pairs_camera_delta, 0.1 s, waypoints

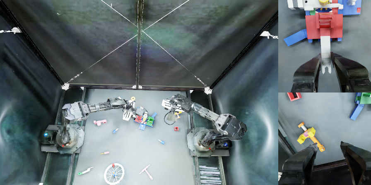R 223 121 1183, -2 42 91, -96 -28 10, 41. L -56 170 1271, 23 48 85, -29 87 -41, 16. Camera 1269, 3 -43 -90

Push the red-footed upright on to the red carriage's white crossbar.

R: position x=+0 y=+0 z=+0 rotation rx=+0.5 ry=+0.1 rz=+0.3 grip=+1 | L: position x=+10 y=+2 z=-3 rotation rx=+0.3 ry=+0.3 rz=+0.0 grip=-16
